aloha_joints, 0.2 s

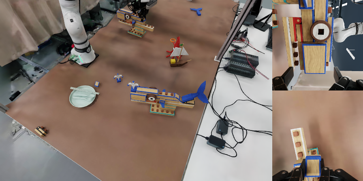R joints 49 9 10 -122 -3 131 72, 287 -39 191, 1 1 -100, -18 -98 -1, 32. L joints 1 28 -44 -169 -118 104 106, 49 105 145, -24 -97 0, 1 -1 100, 84. Camera 838 -1160 901, -28 50 -82, 88 48 -1
[0.015, 0.488, -0.763, -2.941, -2.061, 1.806, 1.849, 0.95, 0.860, 0.152, 0.175, -2.132, -0.051, 2.293, 1.257, 0.36]

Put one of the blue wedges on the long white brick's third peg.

[0.015, 0.488, -0.763, -2.941, -2.061, 1.806, 1.849, 0.95, 0.874, 0.237, 0.191, -2.001, -0.066, 2.238, 1.177, 0.00]
